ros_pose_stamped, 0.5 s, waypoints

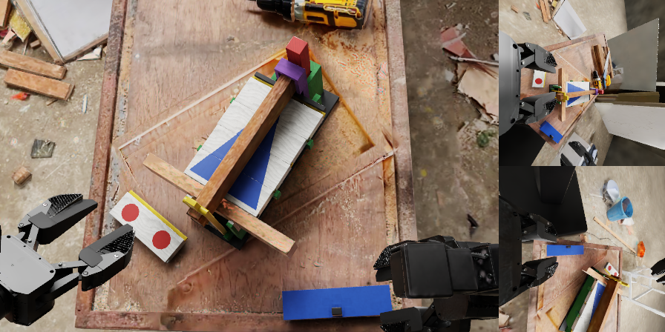R 201 -122 108, 14 55 -82, 97 -25 0, 39. L 384 172 214, 49 -60 -64, -78 -63 0, 50. Camera 141 -52 849, 36 5 -93, -29 -94 -17
right_pose: {position: {x: 0.2009, y: -0.1217, z: 0.1081}, orientation: {x: -0.754, y: -0.584, z: -0.237, w: 0.184}}
right_gripper: {position: 0.0390}
left_pose: {position: {x: 0.3838, y: 0.1717, z: 0.2144}, orientation: {x: 0.817, y: -0.388, z: 0.384, w: 0.184}}
left_gripper: {position: 0.0498}

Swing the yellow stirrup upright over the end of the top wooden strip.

finished: true
